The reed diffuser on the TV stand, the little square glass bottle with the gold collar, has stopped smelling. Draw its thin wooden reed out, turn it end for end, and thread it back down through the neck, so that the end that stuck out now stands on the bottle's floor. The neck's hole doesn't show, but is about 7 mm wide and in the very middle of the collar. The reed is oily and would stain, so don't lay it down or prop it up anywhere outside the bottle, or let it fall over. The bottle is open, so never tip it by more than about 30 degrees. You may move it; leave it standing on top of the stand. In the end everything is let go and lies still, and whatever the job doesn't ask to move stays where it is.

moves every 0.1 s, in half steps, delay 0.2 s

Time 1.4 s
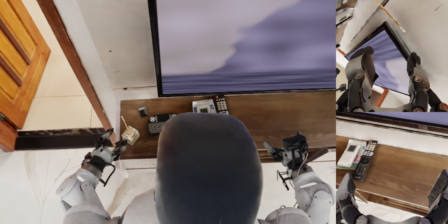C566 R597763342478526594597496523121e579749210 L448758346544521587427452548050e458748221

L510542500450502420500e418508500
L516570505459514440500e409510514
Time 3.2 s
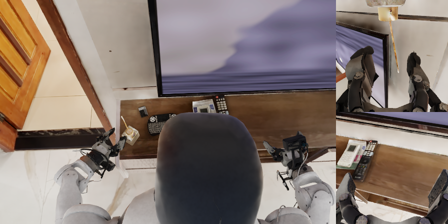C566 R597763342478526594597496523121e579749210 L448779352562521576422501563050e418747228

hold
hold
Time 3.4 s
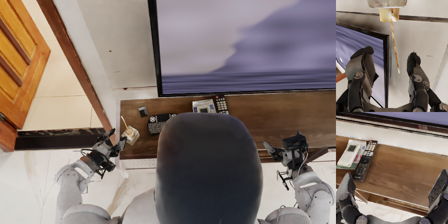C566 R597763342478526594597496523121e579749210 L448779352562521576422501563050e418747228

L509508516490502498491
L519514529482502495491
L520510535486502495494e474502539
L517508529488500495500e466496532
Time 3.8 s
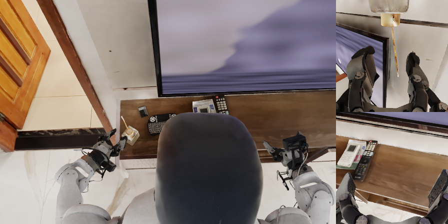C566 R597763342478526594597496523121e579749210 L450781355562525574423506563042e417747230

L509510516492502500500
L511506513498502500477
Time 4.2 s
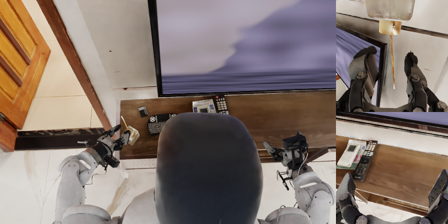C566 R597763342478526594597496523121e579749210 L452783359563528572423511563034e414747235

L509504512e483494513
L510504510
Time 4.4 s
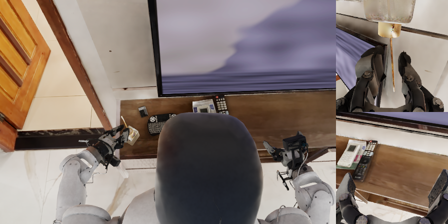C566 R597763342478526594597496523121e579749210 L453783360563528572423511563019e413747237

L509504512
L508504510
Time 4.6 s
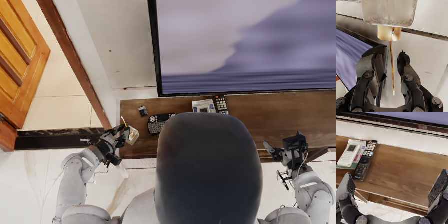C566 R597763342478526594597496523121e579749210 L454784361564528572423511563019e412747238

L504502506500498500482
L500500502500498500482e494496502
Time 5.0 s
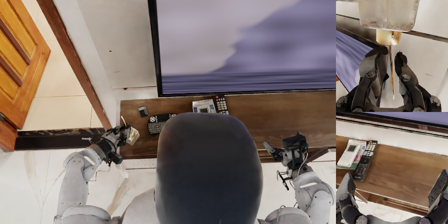C566 R597763342478526594597496523121e579749210 L455784362563528573423511563003e412747239

hold
hold
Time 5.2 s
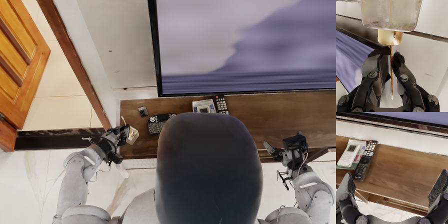C566 R597763342478526594597496523121e579749210 L455784362563528572423511563003e412747239

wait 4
L500488500502500500499
L500476502504500502499
L500446502506500504499
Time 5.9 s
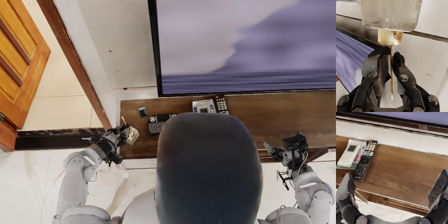C566 R597763342478526594597496523121e579749210 L455784362563528572423511563003e412747239

L496422504506500504499
L496404504
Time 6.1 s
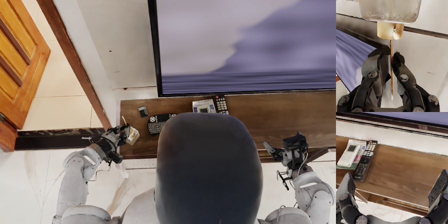C566 R597763342478526594597496523121e579749210 L455780362563528573423509563003e411747238

L494402506
L496414506
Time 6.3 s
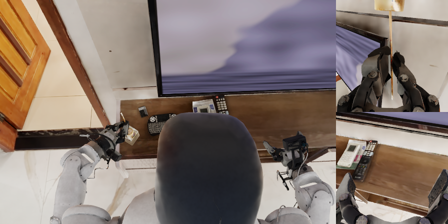C566 R597763342478526594597496523121e579749210 L455771363563527573423508563003e409745237

L496428506
L499458488
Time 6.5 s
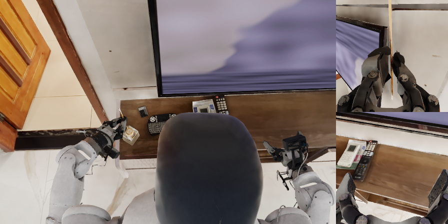C566 R597763342478526594597496523121e579749210 L455762363563527573423508564003e407744237

L499478472
L499496476
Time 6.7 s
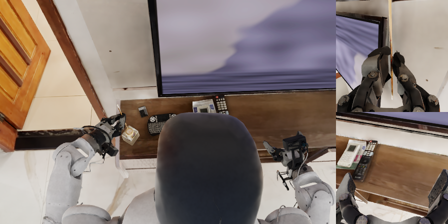C566 R597763342478526594597496523121e579749210 L454757363563527573423507564003e406743236

L498498492535510530499
L500498500567520559499
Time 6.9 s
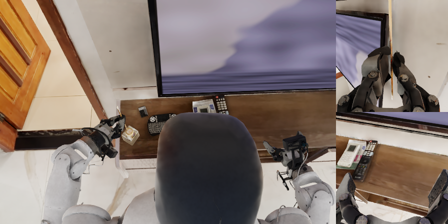C566 R597763342478526594597496523121e579749210 L455757360563527573423507564003e406742235

L502502498579524572499
L504504494582526578499
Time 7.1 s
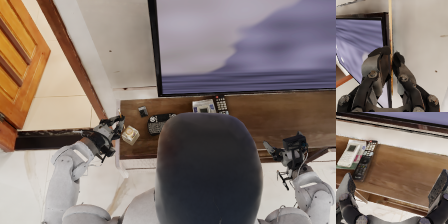C566 R597763342478526594597496523121e579749210 L454756360562523575428478566003e406742234

L504504494586524582499
L506504492584522582499
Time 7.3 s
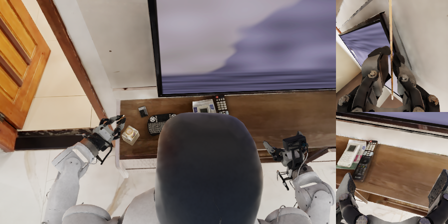C566 R597763342478526594597496523121e579749210 L454755361562518576443444560003e404740234

L506506492578516578499
L502504496577512574499e492494504
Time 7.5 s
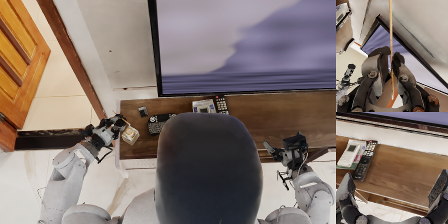C566 R597763342478526594597496523121e579749210 L454755360563512576469413540003e400737234

L502504496577510574499e500502502
L500502498579508574499
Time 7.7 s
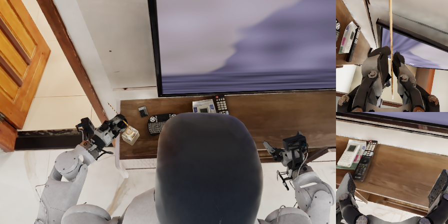C566 R597763342478526594597496523121e579749210 L454755360564508576497401513003e398736235

L502500500579504572499
L500500500577502572499
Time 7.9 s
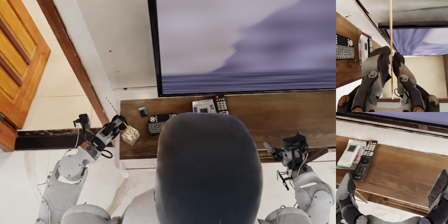C566 R597763342478526594597496523121e579749210 L455755359564504576525404484003e399736235

L500498500577498572499
L498496502579496572499
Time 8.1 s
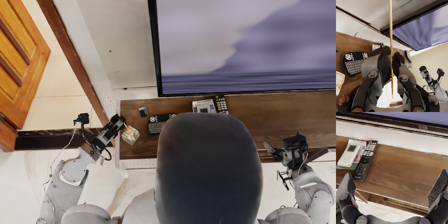C566 R597763342478526594597496523121e579749210 L455756359565500576549423458003e400738235

L498496502583492572499
L498496502587490576499e546532498
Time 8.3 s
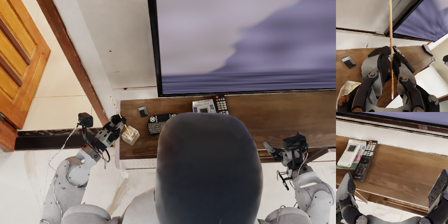C566 R597763342478526594597496523121e579749210 L455756359565496576565451442003e403740234

L498506496562492547499e536524502
L496514494539496518499
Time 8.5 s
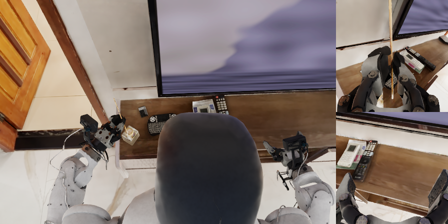C566 R597763342478526594597496523121e579749210 L455756359564491576574482436003e407743234

L492520496516498495499
L492518498508500492499
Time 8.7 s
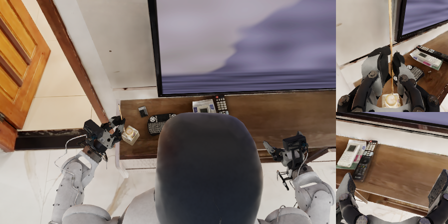C566 R597763342478526594597496523121e579749210 L454757359564484575576500435003e410745234

L496516496506500492499
L500514500
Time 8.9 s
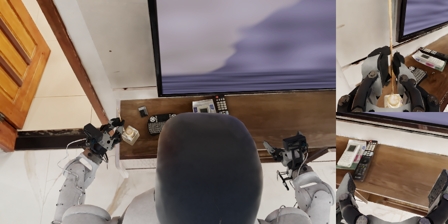C566 R597763342478526594597496523121e579749210 L453758358563480575576500435003e411746235

L506514504
L506510506
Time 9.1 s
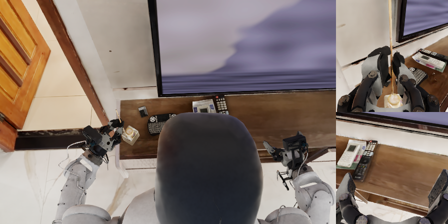C566 R597763342478526594597496523121e579749210 L453760358563478575576499436003e411746236

L504506504
hold
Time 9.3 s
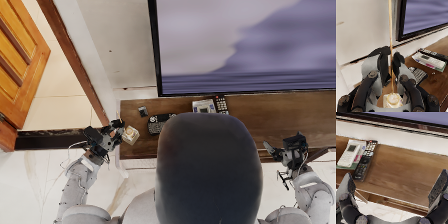C566 R597763342478526594597496523121e579749210 L454761359563477575576499435003e412747237

hold
hold
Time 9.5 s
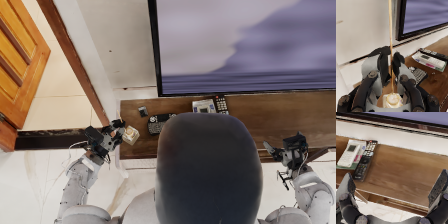C566 R597763342478526594597496523121e579749210 L454761359563478575576499435003e412747237

L502508502
L504514504
L504514502
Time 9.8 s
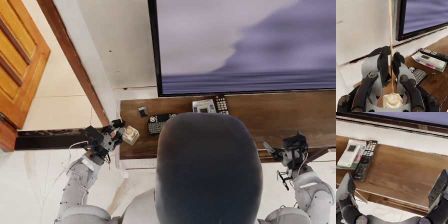C566 R597763342478526594597496523121e579749210 L454761359563477575576499435003e412747237

L504512504
L506512506
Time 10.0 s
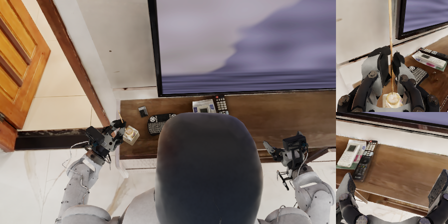C566 R597763342478526594597496523121e579749210 L454763359563477575576499435003e413747238

L506512506
L504506504
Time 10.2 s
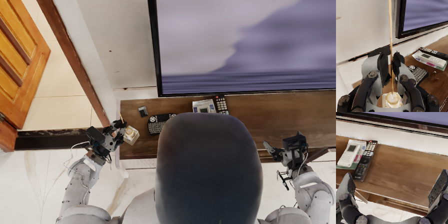C566 R597763342478526594597496523121e579749210 L455764360563477575576499435003e413748239

L502506504
L502506504
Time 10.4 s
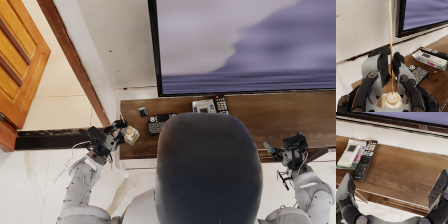C566 R597763342478526594597496523121e579749210 L455765360563477575576499435003e413748239

L502506502
hold
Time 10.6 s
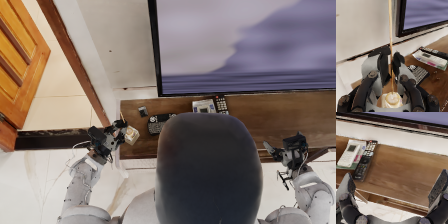C566 R597763342478526594597496523121e579749210 L455766360563477575576499435003e414748240

hold
hold
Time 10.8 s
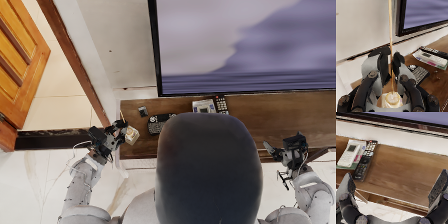C566 R597763342478526594597496523121e579749210 L456766360563477575576499435003e414749240

hold
L500502500
L502504502
L502506502
L504506502
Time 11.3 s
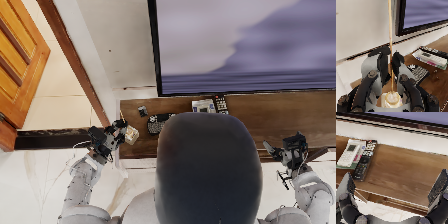C566 R597763342478526594597496523121e579749210 L456766361563477575576499435003e414749240

L502506502
L502504502
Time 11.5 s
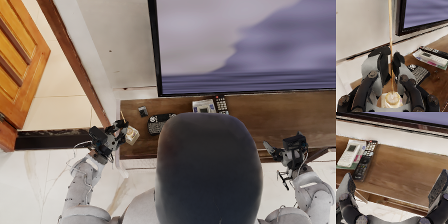C566 R597763342478526594597496523121e579749210 L456767361563477575576499435003e414749241

L502504502
L502504502
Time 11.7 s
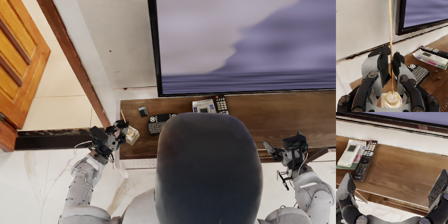C566 R597763342478526594597496523121e579749210 L456767361563477575576499435003e414749241

L502506502
L500506502
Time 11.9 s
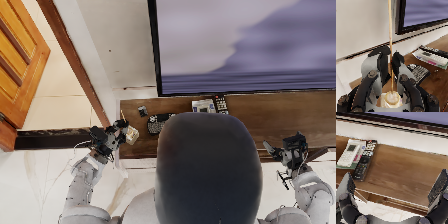C566 R597763342478526594597496523121e579749210 L456768361563477575576499435003e414749241

L500508500
L500508500
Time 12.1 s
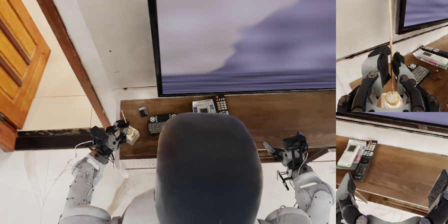C566 R597763342478526594597496523121e579749210 L456768361563477575576499435003e415749242

L500512500
L500514500
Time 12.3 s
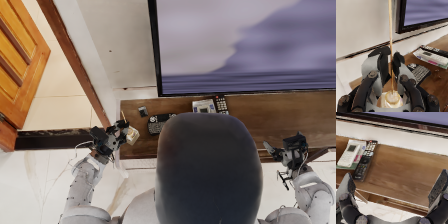C566 R597763342478526594597496523121e579749210 L456769361563477575576499435003e415749242

L500512500
L500512500
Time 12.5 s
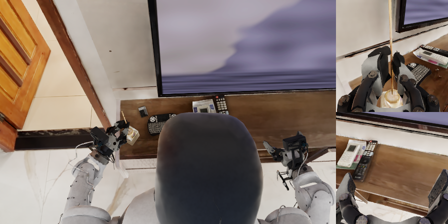C566 R597763342478526594597496523121e579749210 L456771361563477575576499435003e415750243

L500512500
L500512500
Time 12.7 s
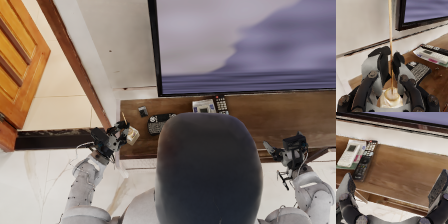C566 R597763342478526594597496523121e579749210 L456772361563477575576499435003e415750243

L500512500
L500512502
